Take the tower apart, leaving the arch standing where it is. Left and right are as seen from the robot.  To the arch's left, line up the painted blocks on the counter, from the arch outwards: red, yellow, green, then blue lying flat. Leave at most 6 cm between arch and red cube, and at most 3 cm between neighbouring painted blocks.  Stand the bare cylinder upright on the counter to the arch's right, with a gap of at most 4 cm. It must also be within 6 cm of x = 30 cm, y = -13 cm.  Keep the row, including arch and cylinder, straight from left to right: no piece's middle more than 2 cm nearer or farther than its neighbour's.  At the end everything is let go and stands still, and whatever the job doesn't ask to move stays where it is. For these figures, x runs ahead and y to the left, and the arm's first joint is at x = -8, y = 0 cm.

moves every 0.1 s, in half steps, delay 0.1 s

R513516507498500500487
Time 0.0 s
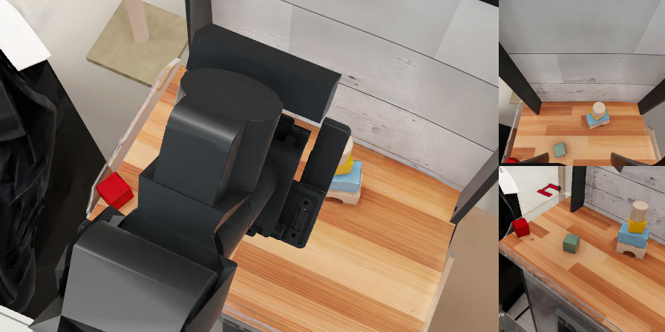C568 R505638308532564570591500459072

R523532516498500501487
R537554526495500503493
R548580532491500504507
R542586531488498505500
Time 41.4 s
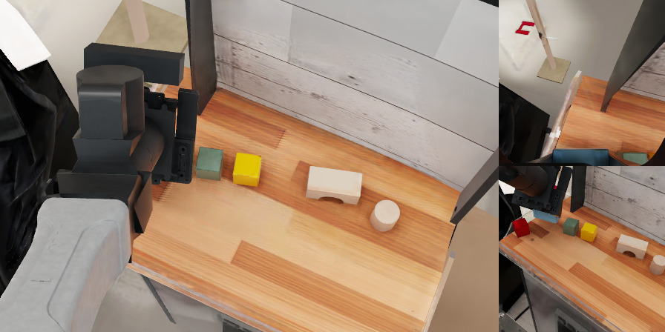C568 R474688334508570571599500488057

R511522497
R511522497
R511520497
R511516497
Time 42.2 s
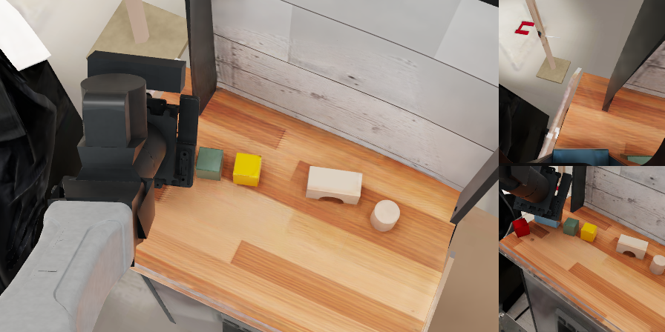C568 R474692334508569572599501488057

R509500498
R508498500
R504500499
hold
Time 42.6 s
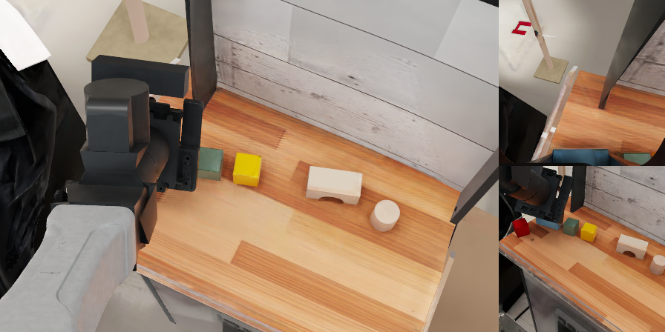C568 R475692334510569572599500487057

hold
hold
R498500500500500500514
R498498500500500500509
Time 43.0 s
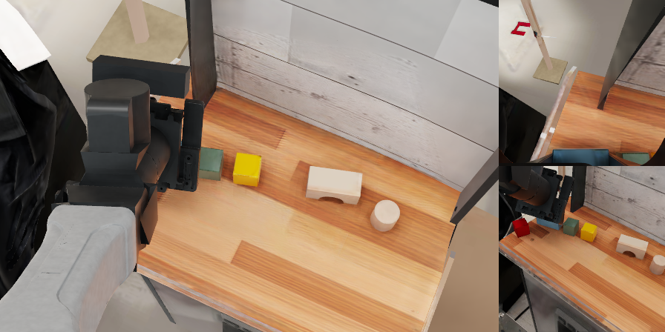C568 R476692334510569572599500486057

R498500500500500500509
hold
hold
hold
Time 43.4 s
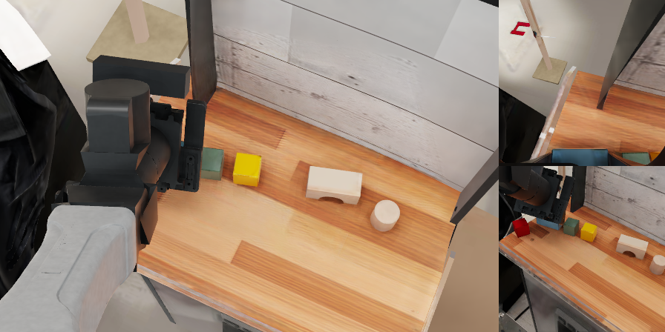C568 R476692334511569572599499486065

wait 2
R498478483
R496458466
R492442457500488502500
R490434458498476501500
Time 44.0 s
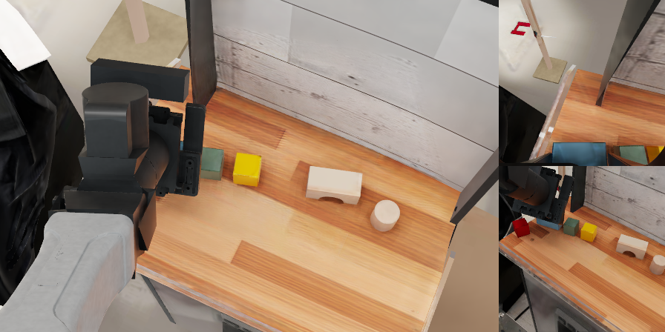C568 R476689332511568573599499486065

R485454461494462500500
R483474463487452501500
R478484464487446501482
R474482465489442501482
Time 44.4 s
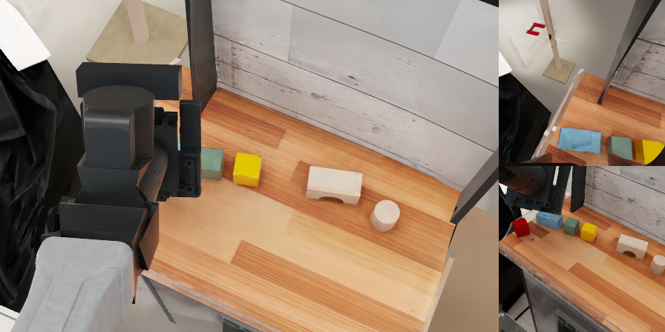C568 R475682327501568573600499500060

R471480468496438501492
R472482470498438501509
R472490472500436502500
R474498473500438502500
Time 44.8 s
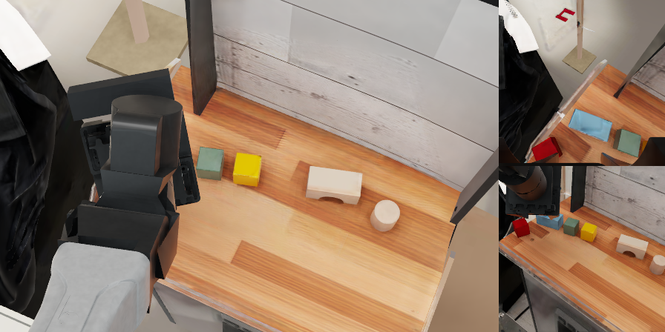C568 R474682321483571568597500525048

R476494482501452502500
R477496484501456502500
R479498484499458504500
R484500484499460504500
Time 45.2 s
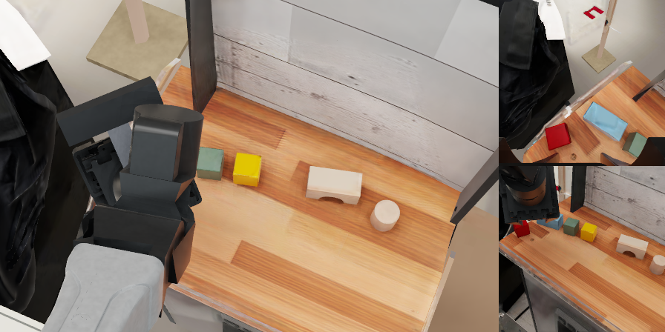C568 R472683318468572562589500546048

R486498488497470503500
R484496488497470503500
R485494486497468503500
R485492484499466504500
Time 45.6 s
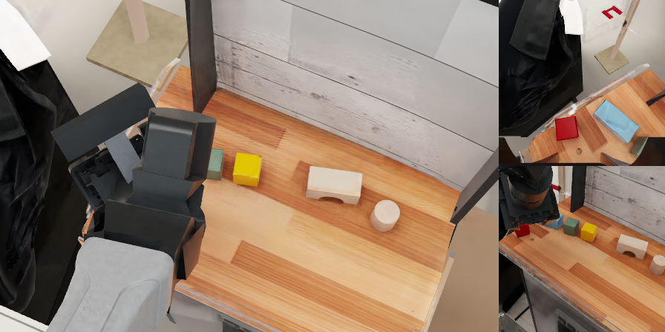C568 R471684316460572557582500558048

R487494484499470504500
R486494488499478504500
R489494495499486504500
R492492500499490504500
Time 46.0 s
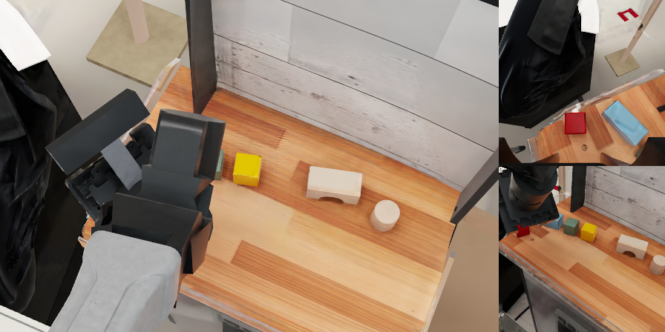C568 R470684313454573552575500566048

R493490502499494504500
R493490502499494506500
R495492503501496504500
R496496499
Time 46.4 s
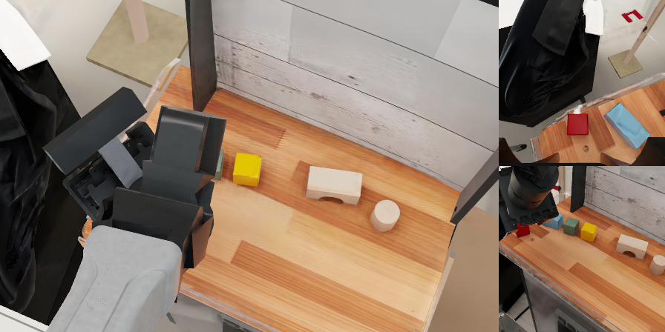C568 R469683314452572550573500569048

hold
hold
hold
hold
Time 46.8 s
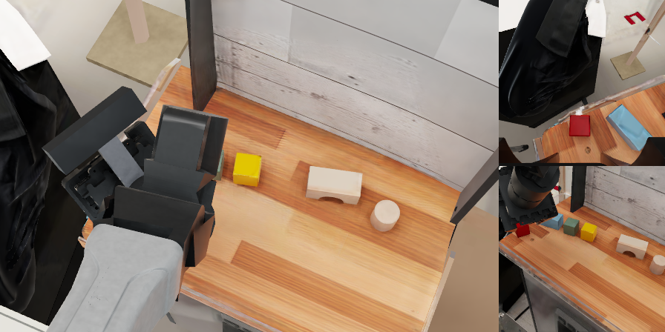C568 R469683313451572550572502569048

hold
R497506505
R491512510
R488518516500502500500
R485522519
R480524522
R480528522
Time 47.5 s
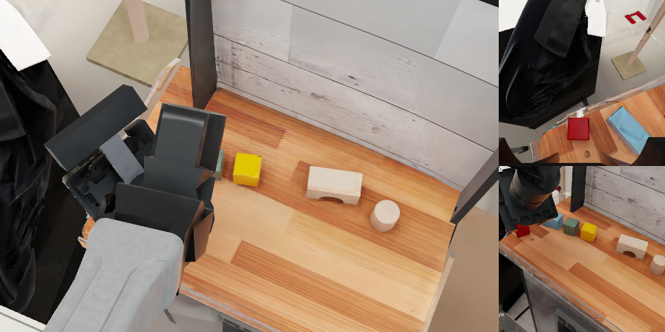C568 R468685315450571549572502569048

R483530518
R488530516499506496500
R489528512499506496500
R492522508499506496500
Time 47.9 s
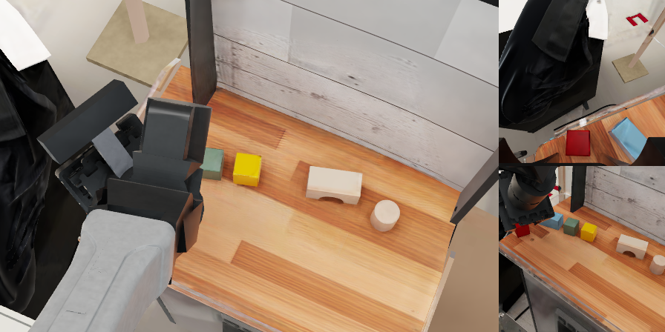C568 R465687318450571549572502570048

R494522507
R492524506
R490526508
R490526506
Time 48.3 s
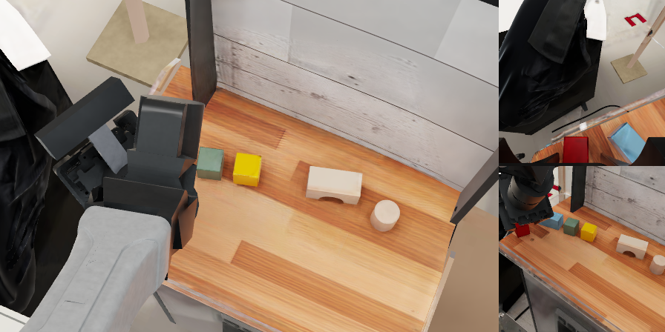C568 R464689320450571550572502569048

R493520502
R498516500
R499514498
R497514497
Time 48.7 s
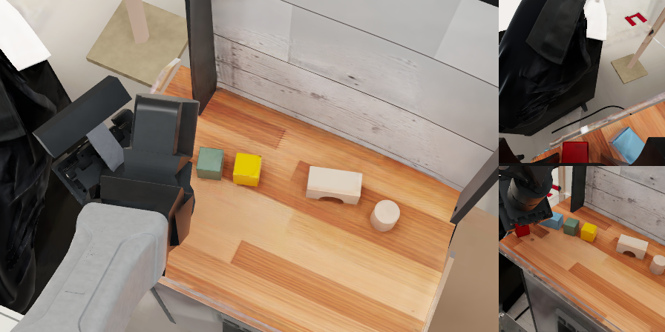C568 R464690321450571550572502569048

R497514495
R497512495
R500508498
hold
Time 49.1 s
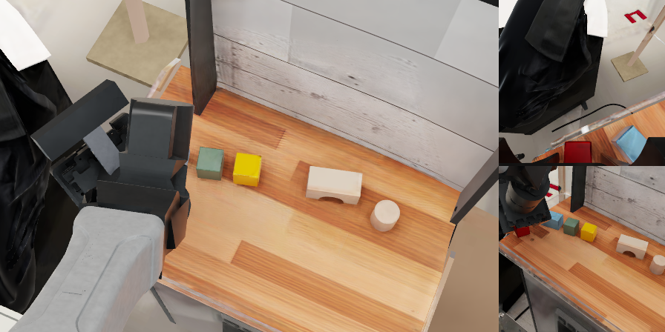C568 R463692320452572550573502568048

hold
hold
hold
hold
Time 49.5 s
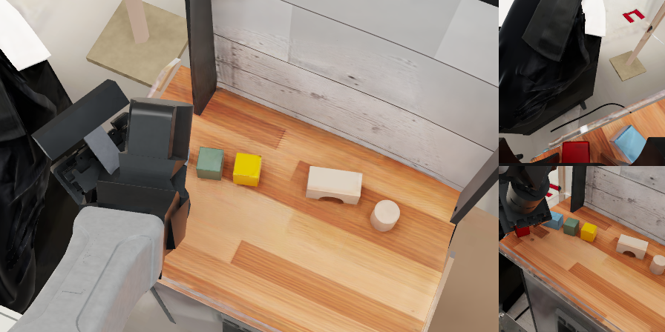C568 R463692320453572551574501568048

R498500500500498502460
R498500500500498502460
R498500500500498502466
R498500500500498500474
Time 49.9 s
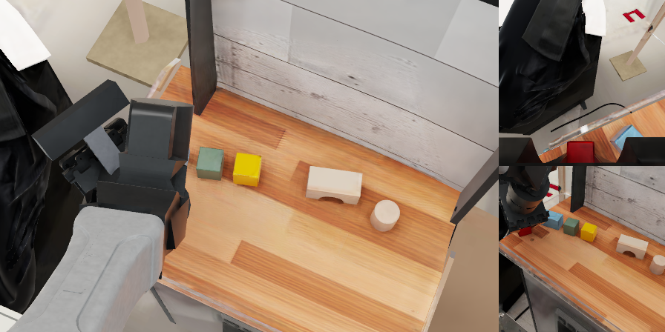C568 R463692320452572551574501568027

R498500500500498500474
R498500500500498500474
R500482498500500502490
R500466498500502502490
R529456493500514500490
R557446487502528500490
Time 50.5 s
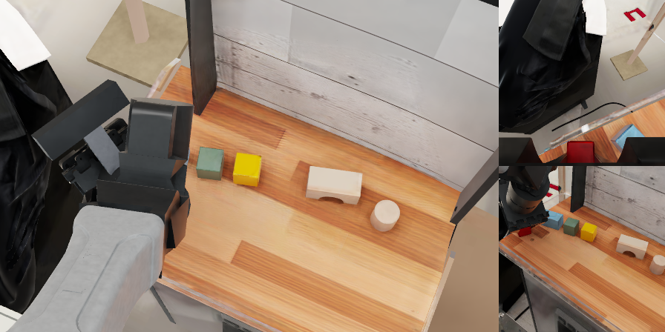C568 R463692319452573549574502568027

R564444491504530499490
R580444495504536499490
R581454496502538499490
R577458497500536498490
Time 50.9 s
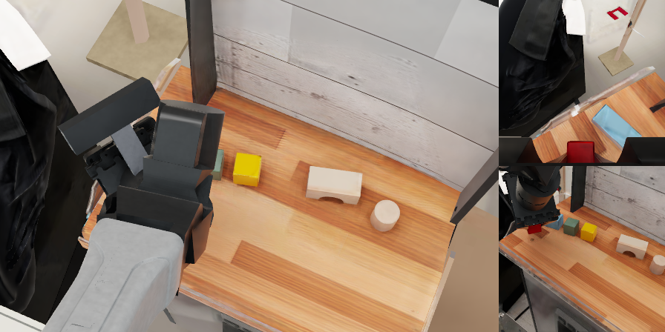C568 R472686318459572556582503557027

R583448504503540497490
R586438511505540497490
R581438512505538495490
R587440514505540495490
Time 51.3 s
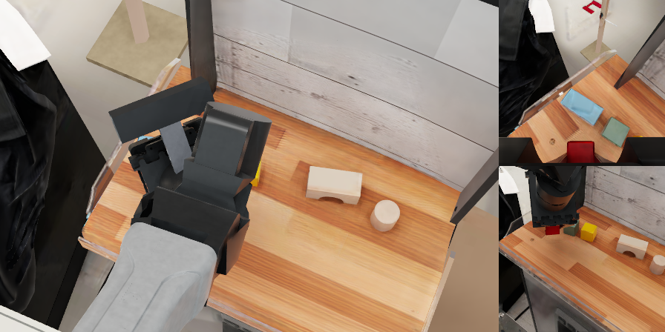C568 R484683318469573561591504541027

R588442512503542497490
R580446510503540497490
R585450513503540497490
R587460514500542498490
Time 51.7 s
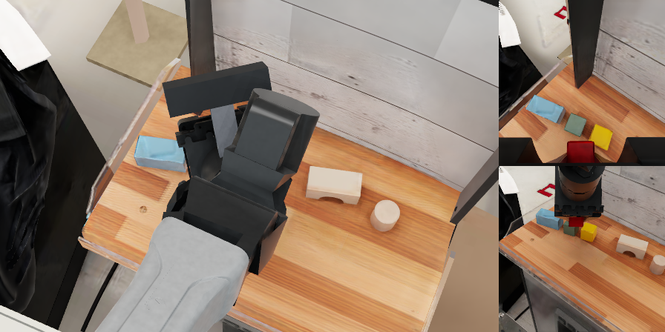C568 R496676321482572567597501524027

R583468513498540500490
R584490519498544500490
R582508525498550500490
R561510519500540500490
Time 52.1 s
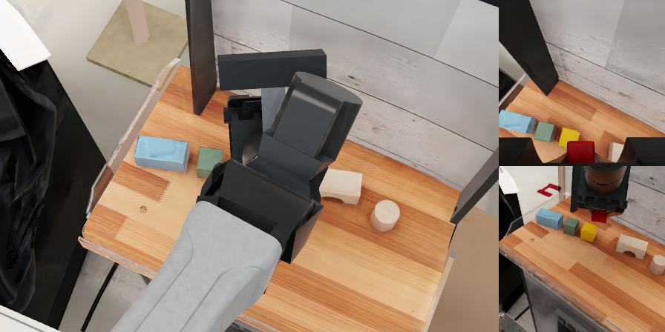C568 R507674323495573569600502506027

R539524518503534497490
R519524515508526494490
R511528513508522494490
R506536510505516497490
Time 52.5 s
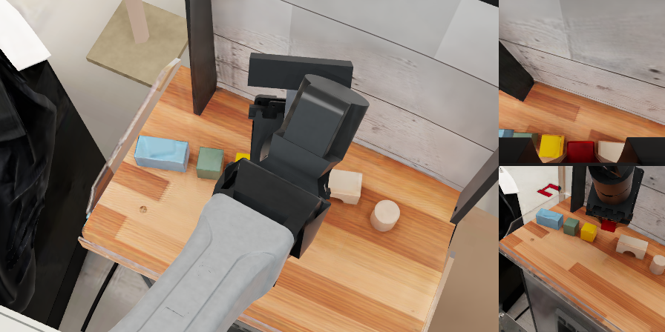C568 R511681324504574567600502491027

R507530512507510496490
R511524513507508496490
R512512511507506496490
R511508513507506496490
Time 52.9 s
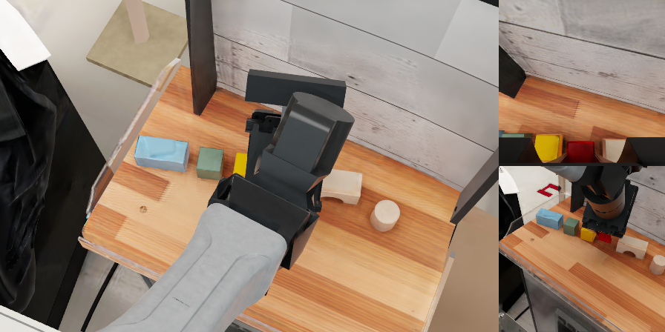C568 R511688324507574566599502488027

R510506511507504496490
R508510508505504495490
R507512506503504497490
R507512506
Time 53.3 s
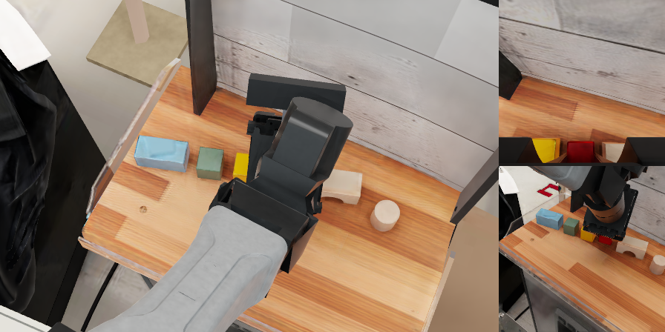C568 R511690325507573567599502487027

R505510505503504497490
R505510505505504497490
R505504505
R505500505
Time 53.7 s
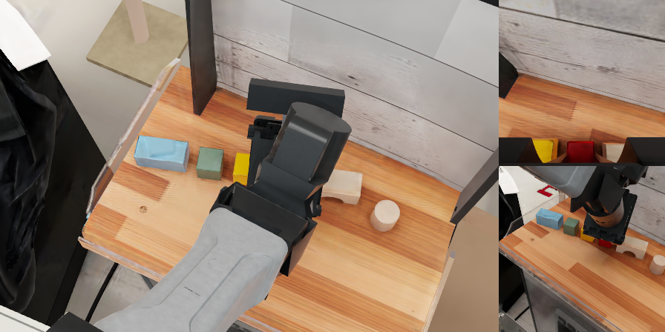C568 R512692325508573568599501487027

R503500503
hold
hold
hold
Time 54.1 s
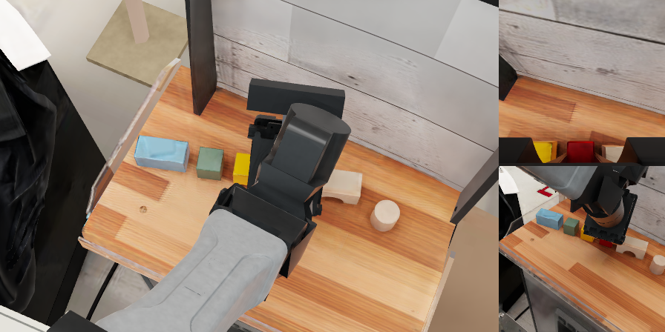C568 R512692326508572569599501487027

hold
hold
hold
R500500498498500500514
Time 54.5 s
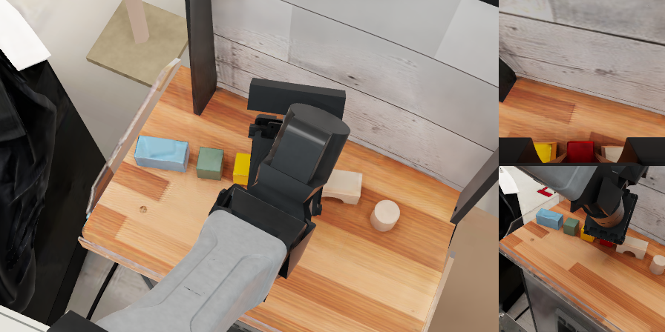C568 R512692326509572569599501486027

R499500498498500500509
R499500498498500500509
hold
hold
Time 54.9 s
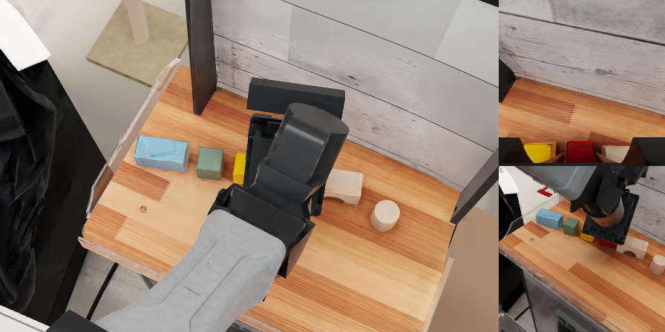C568 R512692326510572569599500486035

hold
hold
hold
R498474493
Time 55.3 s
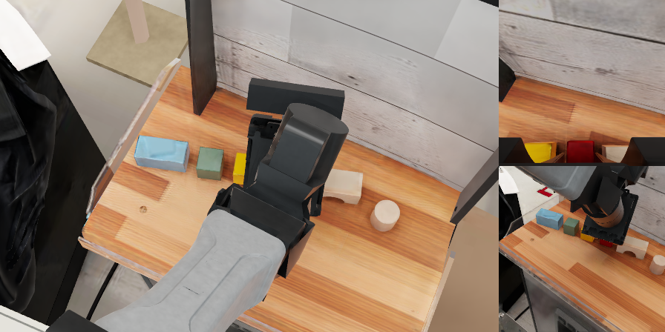C568 R512692326510572569599500486035

R497450487
R493412471
R490372465507500498500
R491366461509500496500
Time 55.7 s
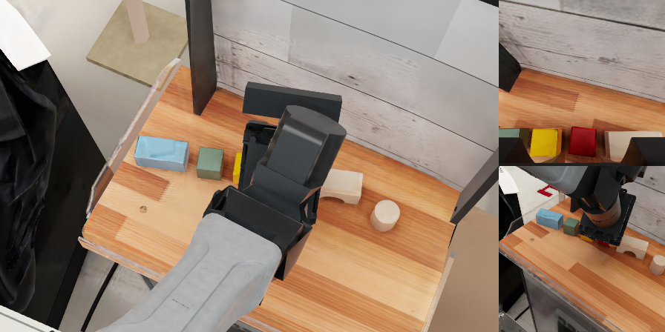C568 R510688321508575566599502485035

R490382458507500498500
R492432467
R496472476
R501492486
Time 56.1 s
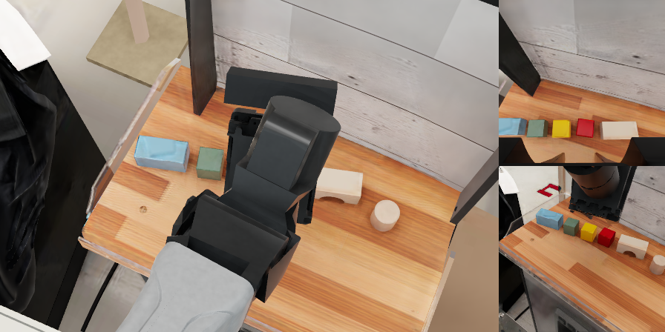C568 R508672317510572569599500485035

R503490495
R508484500
R507482504505498497500
R506482508507498498500
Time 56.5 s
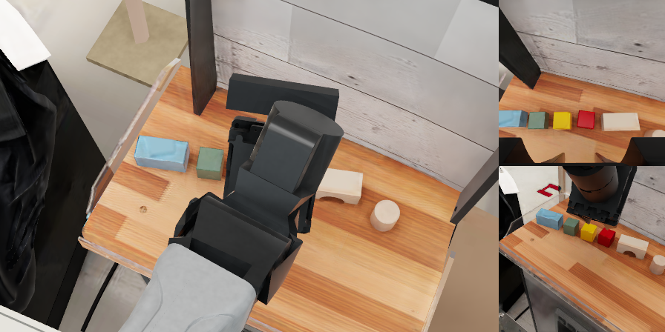C568 R507673315509574566599501485035

R502486507505498497500
R501490504
R501490504
R501492504
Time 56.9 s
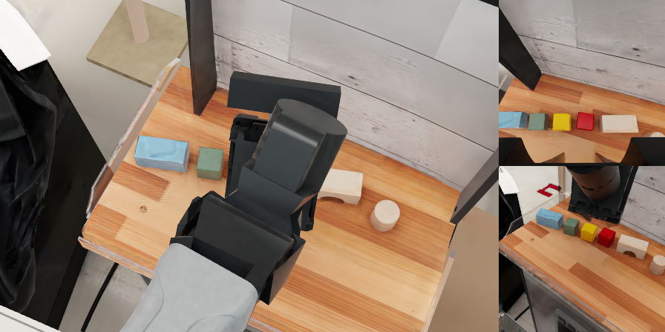C568 R508672315509573567599501486035

R501494504
hold
hold
hold
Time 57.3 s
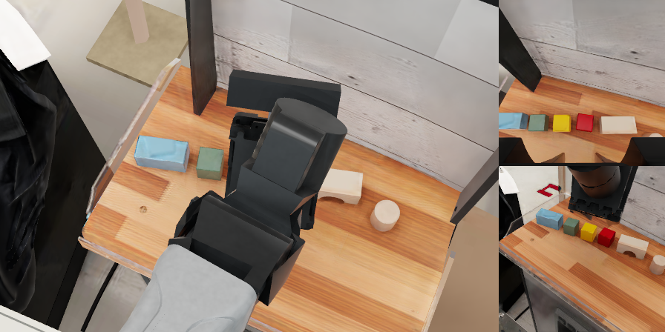C568 R508671316509573568599501486035

hold
hold
hold
hold
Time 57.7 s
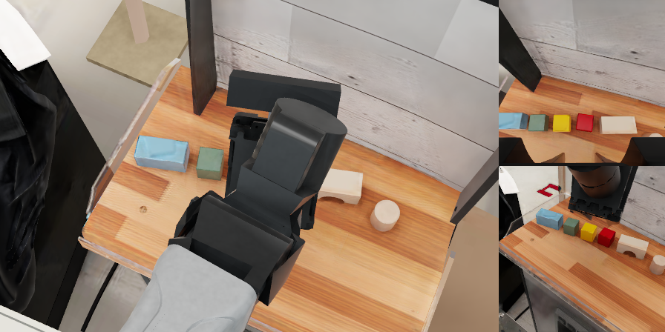C568 R508671316509573568599501486035

hold
hold
hold
hold
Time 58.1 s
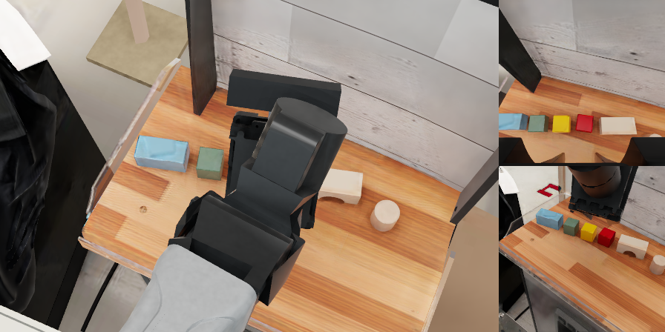C568 R508671316509573568599501486035

hold
hold
hold
hold
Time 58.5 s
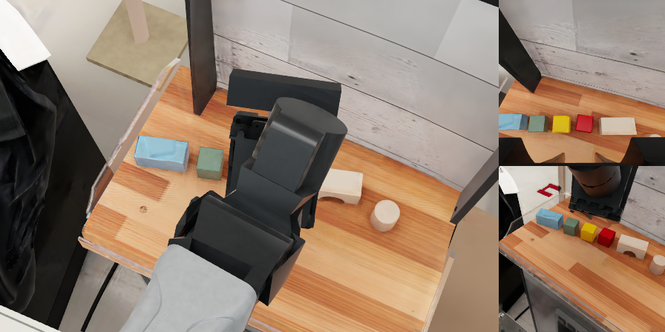C568 R508671316509572568599501486035

done
